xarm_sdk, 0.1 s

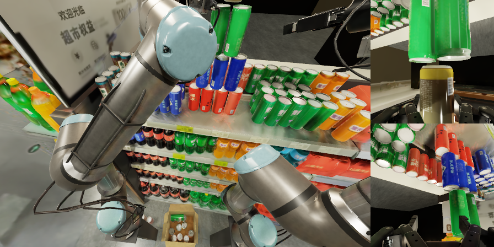R 405 -265 394, 74 51 -43, -57 82 0, 73. L 472 -90 498, 79 -60 -13, 60 80 0, 57. Camera -79 5 502, 67 4 -75, 8 -100 2
right.set_servo_cartesian([404.8, -264.6, 393.9, -179.9, 64.2, -145.2])
right.set_gripper_position(711)
left.set_servo_cartesian([471.8, -90.3, 498.2, 178.5, 82.7, 141.3])
left.set_gripper_position(551)

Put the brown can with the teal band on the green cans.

right.set_servo_cartesian([404.8, -264.5, 393.9, -179.9, 64.2, -145.3])
right.set_gripper_position(709)
left.set_servo_cartesian([473.8, -91.5, 490.1, 178.7, 82.8, 141.5])
left.set_gripper_position(166)
